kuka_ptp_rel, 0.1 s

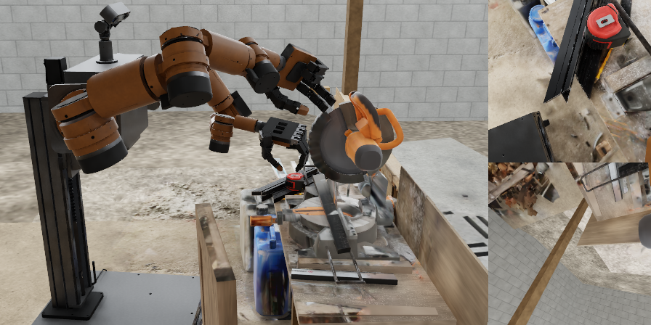R joints 23 57 146 72 -24 1 -98, 600 -139 486, 53 -51 -68, -80 -57 -19, 70, tips -93 -71 152, -117 -141 154, -94 -162 152, -37 -90 43, -19 -109 35. L joints -118 -74 -39 101 -136 66 -63, 523 175 173, 0 0 -100, 94 35 0, 57, tips -94 73 150, -107 129 150, -83 148 149, -37 90 43, -19 109 34. Camera 553 -1776 902, -9 93 -34, 99 10 0

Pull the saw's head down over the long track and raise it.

R: PTP_REL {A1 0.49, A2 0.68, A3 -0.76, A4 -0.29, A5 0.92, A6 -1.79, A7 1.33}
R: GRIP(69.1)
L: PTP_REL {A1 -0.06, A2 0.04, A3 0.09, A4 -0.02, A5 -0.03, A6 0.06, A7 -0.07}
L: GRIP(56.5)
